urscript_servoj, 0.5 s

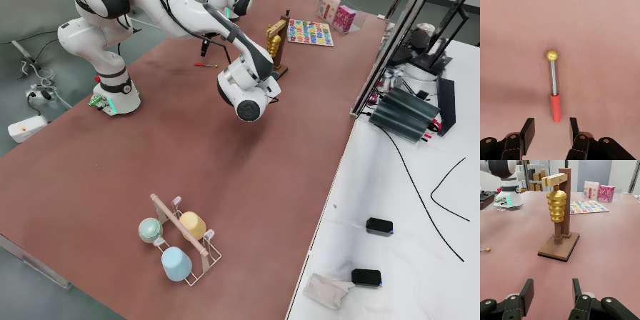R joints -20 33 22 -104 54 106 -132, 573 -295 189, -21 89 -40, 97 23 1, 49. L joints -18 43 -56 -117 29 140 -107, 148 -57 84, -25 -11 -96, 33 -94 2, 47. Camera 848 -1136 859, -22 56 -80, 89 45 7
servoj([-0.3429, 0.5835, 0.3874, -1.8175, 0.9423, 1.8467, -2.3027]) # right
rq_move(114) # right
servoj([-0.3174, 0.7548, -0.9832, -2.0441, 0.5131, 2.4507, -1.8686]) # left
rq_move(121) # left

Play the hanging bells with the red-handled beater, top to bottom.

servoj([-0.3460, 0.5649, 0.3849, -1.8344, 0.9405, 1.8420, -2.3090]) # right
rq_move(112) # right
servoj([-0.3278, 0.7849, -0.9764, -2.0327, 0.4945, 2.4616, -1.8925]) # left
